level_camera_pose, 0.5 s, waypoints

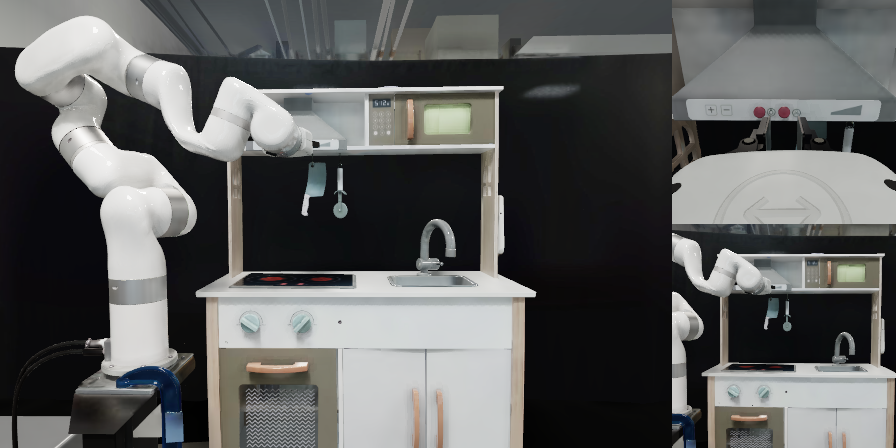R -98 -135 1032, 3 0 100, 100 0 -3, 26. Camera 450, 0 4 100, 100 1 0
R475466508503500600600500497026

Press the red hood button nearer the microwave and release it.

R475465510503500600600500497000
